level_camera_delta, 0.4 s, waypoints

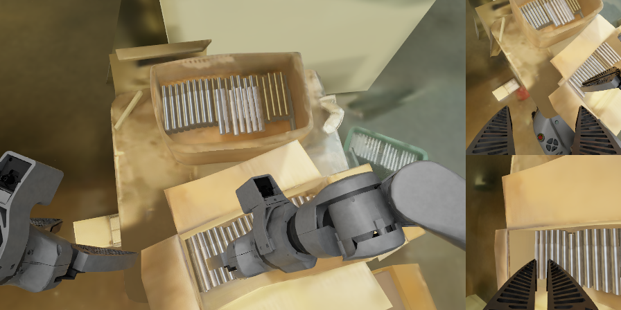R -3 711 40, -46 88 -10, 83 47 30, 19. L -181 572 58, 23 96 13, 91 -17 -38, 119. Base. Camera 1508, 3 95 32, 100 -3 0

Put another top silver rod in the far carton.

R486521508500500500499 L500500500 B500500500
